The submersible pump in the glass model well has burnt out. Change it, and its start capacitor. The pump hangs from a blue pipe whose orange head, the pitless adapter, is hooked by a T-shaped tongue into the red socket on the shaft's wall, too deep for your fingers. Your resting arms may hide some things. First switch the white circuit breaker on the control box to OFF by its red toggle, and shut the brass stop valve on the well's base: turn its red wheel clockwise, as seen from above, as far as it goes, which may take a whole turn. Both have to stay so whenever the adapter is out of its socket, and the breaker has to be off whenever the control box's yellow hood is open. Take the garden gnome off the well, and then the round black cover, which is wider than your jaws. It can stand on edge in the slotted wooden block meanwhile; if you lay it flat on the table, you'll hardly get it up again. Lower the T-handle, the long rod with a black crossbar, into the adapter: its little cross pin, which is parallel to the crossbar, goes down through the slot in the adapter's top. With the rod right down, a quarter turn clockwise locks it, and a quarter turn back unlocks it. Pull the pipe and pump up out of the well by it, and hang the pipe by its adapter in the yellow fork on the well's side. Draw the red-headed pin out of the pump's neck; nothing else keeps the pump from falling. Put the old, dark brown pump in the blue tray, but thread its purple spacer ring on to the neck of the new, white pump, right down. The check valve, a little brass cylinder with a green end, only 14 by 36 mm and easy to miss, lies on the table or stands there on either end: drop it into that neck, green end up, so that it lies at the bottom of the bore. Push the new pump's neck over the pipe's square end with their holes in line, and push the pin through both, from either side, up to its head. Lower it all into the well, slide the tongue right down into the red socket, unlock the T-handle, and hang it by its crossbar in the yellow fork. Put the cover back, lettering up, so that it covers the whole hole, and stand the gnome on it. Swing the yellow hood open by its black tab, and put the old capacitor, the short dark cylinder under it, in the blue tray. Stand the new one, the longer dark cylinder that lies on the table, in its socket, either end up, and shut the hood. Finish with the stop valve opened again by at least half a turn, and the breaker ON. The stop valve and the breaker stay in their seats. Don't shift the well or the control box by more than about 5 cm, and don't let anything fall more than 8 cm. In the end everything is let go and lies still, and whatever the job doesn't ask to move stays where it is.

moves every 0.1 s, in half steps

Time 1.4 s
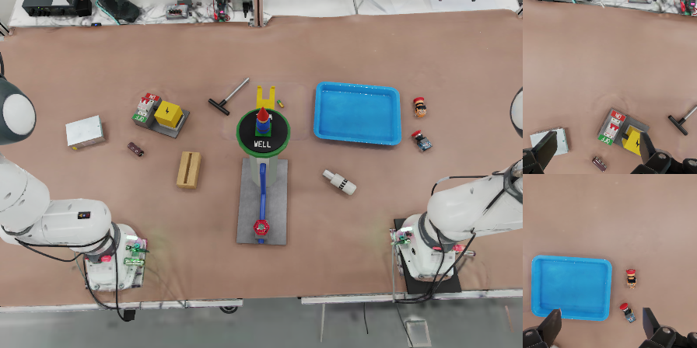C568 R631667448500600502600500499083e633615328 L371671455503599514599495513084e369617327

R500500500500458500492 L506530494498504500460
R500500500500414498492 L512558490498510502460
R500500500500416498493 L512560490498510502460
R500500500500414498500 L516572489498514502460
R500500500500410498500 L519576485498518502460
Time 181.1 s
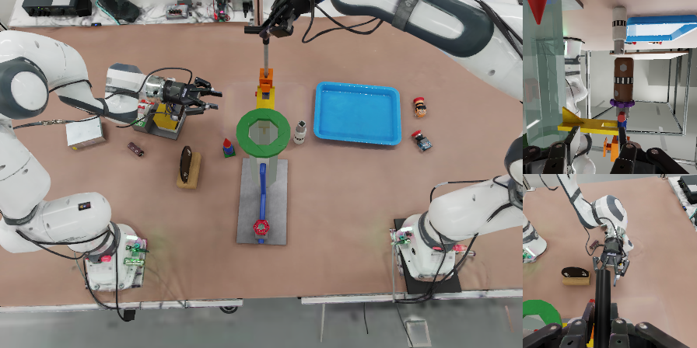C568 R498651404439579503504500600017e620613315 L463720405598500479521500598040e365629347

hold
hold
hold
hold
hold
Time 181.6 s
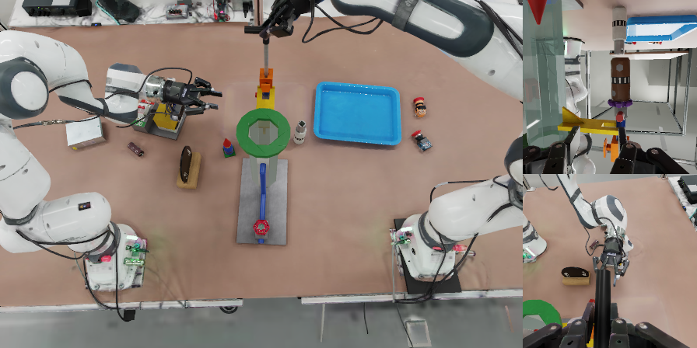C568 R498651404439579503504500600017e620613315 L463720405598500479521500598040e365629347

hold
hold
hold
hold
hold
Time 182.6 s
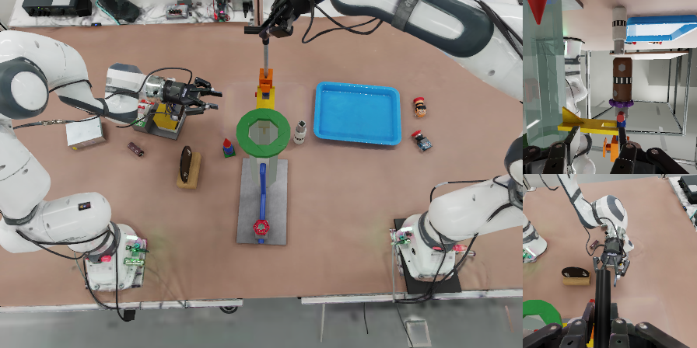C568 R498651404439579502504500600017e620613315 L463720405598500479521500598040e365629347

hold
hold
hold
hold
hold
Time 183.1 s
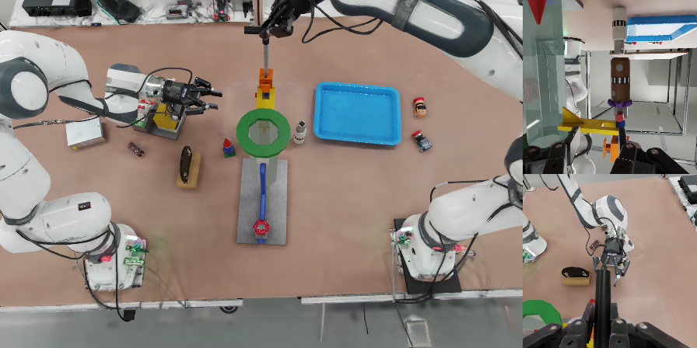C568 R498651404439579502504500600017e620613315 L463720405598500479521500598040e365629347

hold
hold
hold
hold
hold
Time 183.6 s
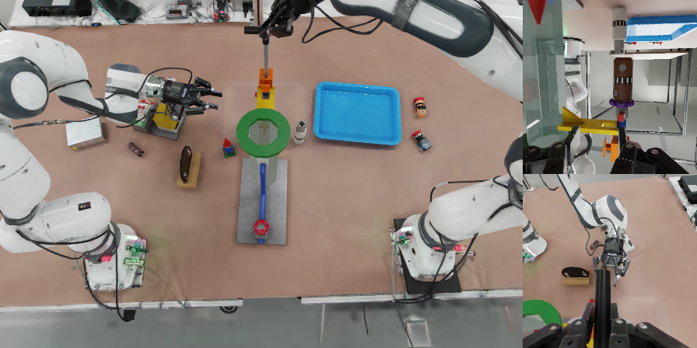C568 R498651404439579502504500600017e620613315 L463720405598500479521500598040e365629347

hold
hold
hold
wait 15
R498502490
R499502480
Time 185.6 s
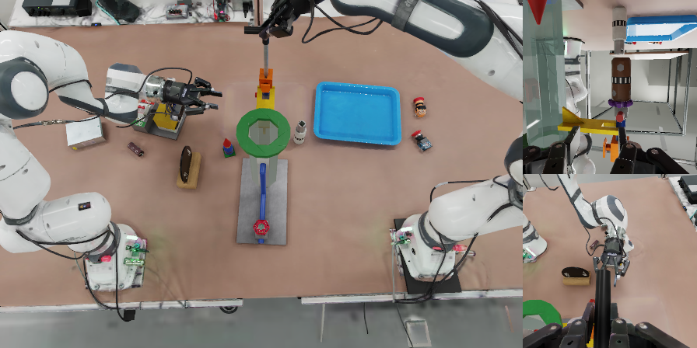C568 R498651404439579502504500600017e620613315 L463720405598500479521500598040e365629347

R499504472
R501506466
R501510462
R501512460
R503520468
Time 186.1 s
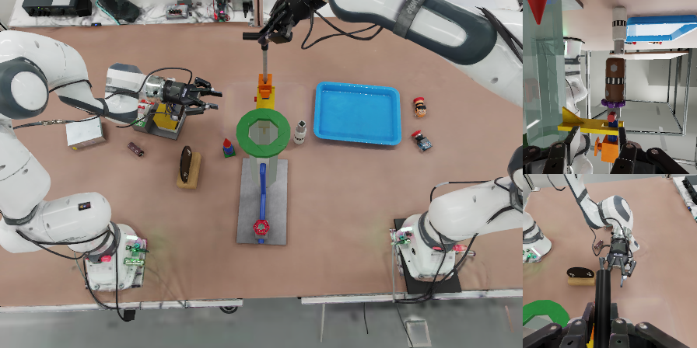C568 R497651399439579501503501600017e620613312 L463720405598500479521500598040e365629347

R503526478
R502524490
R502524498
R500526500
R500524502
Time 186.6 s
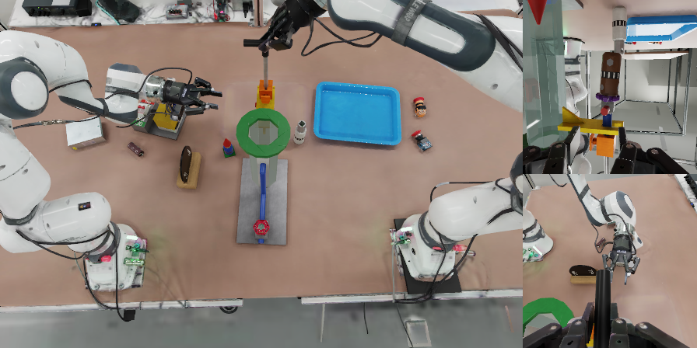C568 R498654397440580501504502600017e621613310 L463720405598500479521500598040e365629347

R500526502
R500526502
R500524502
R498518500
R498514500
